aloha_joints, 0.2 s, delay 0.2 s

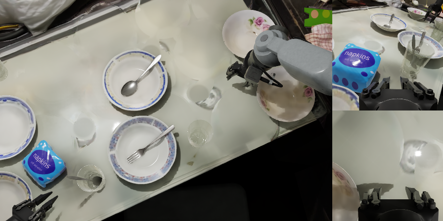R joints 31 63 -108 64 4 25 -38, 585 -185 49, 7 12 -99, 45 88 14, 57. L joints 112 -41 -60 -83 -39 -4 62, 244 440 80, 57 -63 -53, -59 -76 26, 25. Camera 137 96 1249, 29 -2 -96, -8 -100 0
[1.959, -0.718, -1.045, -1.442, -0.684, -0.069, 1.090, 0.28, 0.538, 1.104, -1.888, 1.113, 0.066, 0.445, -0.665, 0.64]

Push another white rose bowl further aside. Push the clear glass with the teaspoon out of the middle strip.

[2.152, -1.134, -1.021, -1.846, -0.636, 0.134, 0.600, 0.28, 0.543, 1.120, -1.937, 1.138, -0.151, 0.361, -0.538, 0.62]
